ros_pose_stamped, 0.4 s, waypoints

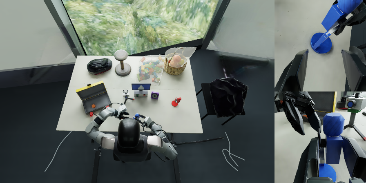R 218 -36 97, 56 82 -2, 82 -57 -1, 28. L 227 33 87, -1 -81 -58, -90 -25 36, 44. Camera -144 -41 1193, 47 1 -88, 1 -100 0
right_pose: {position: {x: 0.2185, y: -0.0358, z: 0.0971}, orientation: {x: -0.633, y: -0.329, z: -0.618, w: 0.331}}
right_gripper: {position: 0.0280}
left_pose: {position: {x: 0.2271, y: 0.0330, z: 0.0869}, orientation: {x: 0.751, y: -0.475, z: 0.242, w: 0.389}}
left_gripper: {position: 0.0438}

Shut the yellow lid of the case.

right_pose: {position: {x: 0.2187, y: -0.0355, z: 0.0871}, orientation: {x: -0.631, y: -0.332, z: -0.619, w: 0.332}}
right_gripper: {position: 0.0000}
left_pose: {position: {x: 0.2273, y: 0.0330, z: 0.0870}, orientation: {x: 0.751, y: -0.475, z: 0.242, w: 0.390}}
left_gripper: {position: 0.0446}
